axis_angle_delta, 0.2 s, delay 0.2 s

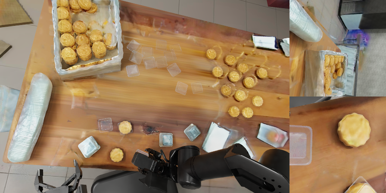R 313 -77 53, 23 22 -95, 71 -70 1, 77. L 463 227 232, 96 -15 -25, -15 -99 2, 105. Camera 481 37 948, 12 -25 -96, -37 -91 19

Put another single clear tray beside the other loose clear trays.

right position: 0.6 0.7 -3.8; rotation: 0.19 0.97 -0.12 1.0; gripper: 7.1
